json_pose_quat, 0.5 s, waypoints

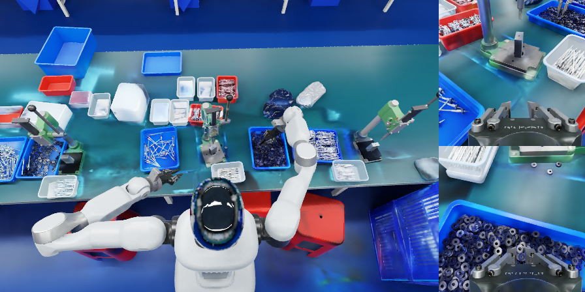R 577 -295 51, -15 47 -87, 95 31 0, 13. L 370 186 137, 53 -53 -67, -71 -71 0, 27. Camera -143 11 1407, 47 -3 -88, -3 -100 2
{"right": {"position": [0.577, -0.295, 0.051], "rotation": [0.207, -0.569, -0.781, -0.153], "gripper": 0.013}, "left": {"position": [0.370, 0.186, 0.137], "rotation": [0.158, 0.844, -0.347, 0.377], "gripper": 0.027}}

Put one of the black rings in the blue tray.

{"right": {"position": [0.574, -0.293, 0.047], "rotation": [0.210, -0.567, -0.782, -0.151], "gripper": 0.000}, "left": {"gripper": 0.028}}
